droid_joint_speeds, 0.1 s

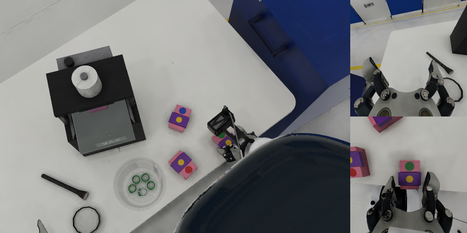R joints -105 -72 80 -120 -79 17 57, 304 -232 29, 50 1 -86, 1 -100 0, 71. L joints 99 -66 -90 -102 76 1 0, 453 327 140, 98 -7 -20, -10 -98 -16, 116. Camera 207 51 1052, 24 -20 -95, -65 -76 0

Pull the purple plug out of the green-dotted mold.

[0.02, 0.01, 0.00, -0.04, -0.01, 0.01, 0.10, 0.66, 0.00, 0.00, 0.00, 0.00, 0.00, 0.00, 0.00, 0.00]
